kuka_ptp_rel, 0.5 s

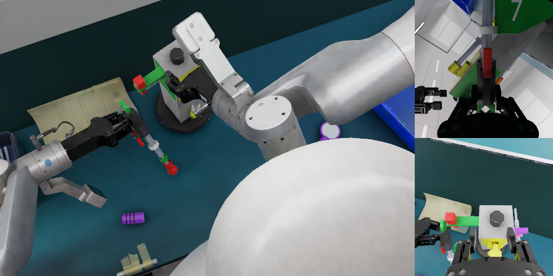R joints 113 28 -108 -132 139 -8 -73, 399 -1 305, 76 23 -60, 29 -96 0, 45. L joints -12 53 26 -94 113 -33 51, 398 120 176, 21 -96 -19, 72 28 -63, 24. Camera 86 84 1034, 25 -10 -96, -37 -93 0

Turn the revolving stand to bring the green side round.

R: PTP_REL {A1 1.17, A2 -0.42, A3 -1.01, A4 -0.04, A5 0.77, A6 -0.93, A7 0.80}
R: GRIP(45.6)
L: PTP_REL {A1 2.82, A2 3.09, A3 0.12, A4 -8.37, A5 17.20, A6 22.80, A7 -5.37}
L: GRIP(0.0)
